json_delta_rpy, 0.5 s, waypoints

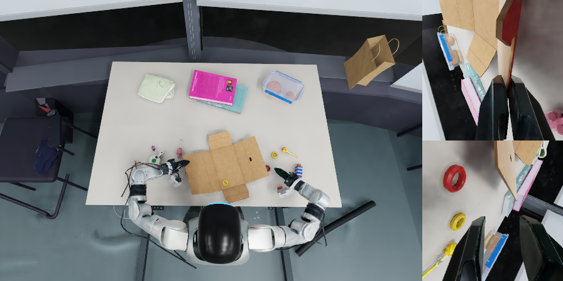R 269 -276 85, 64 62 -44, 13 48 87, 27. L 300 134 77, 38 -78 -49, -12 48 -87, 3. Camera 57 32 1079, 33 -1 -94, 2 -100 1

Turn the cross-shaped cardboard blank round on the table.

{"right": {"position": {"x": -0.1, "y": 0.0, "z": -0.1}}, "left": {"position": {"x": 15.9, "y": -2.1, "z": -4.1}, "rotation": {"roll": 0.0, "pitch": 1.6, "yaw": -10.9}, "grip": 0.00}}
